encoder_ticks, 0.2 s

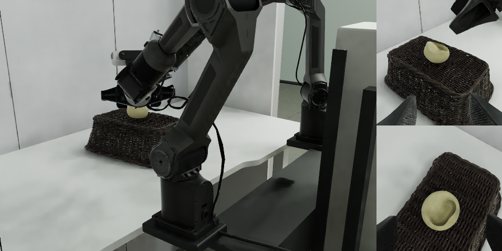R joints 39 96 -69 0 22 0, 368 -12 213, 53 45 -72, 62 -78 -3, 81. L joints -4 62 -16 75 -40 -51, 253 152 213, 65 -65 -39, -70 -71 1, 48. Camera -453 844 470, 59 -74 -31, -78 -63 0
2490,3143,1258,2047,2301,2046,81,2007,2752,1865,2896,1592,1464,48

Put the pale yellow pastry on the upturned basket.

2489,3146,1261,2047,2308,2048,82,2007,2752,1865,2896,1592,1464,48
